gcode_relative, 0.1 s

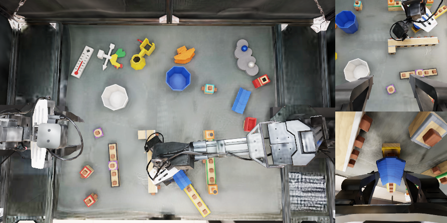R -155 -36 42, -41 -28 -87, 59 -81 -2, 43. L -8 235 270, 0 -57 -82, -100 1 0, 55. Camera -8 10 864, 10 -1 -100, 1 -100 1

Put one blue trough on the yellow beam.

T1 G91 G1 X0.2 Y-0.7 Z-0.9 A0.1 B-0.1 C0.2 S30.2
T2 G91 G1 X0.0 Y0.0 Z0.0 A0.0 B0.0 C0.0 S55.2
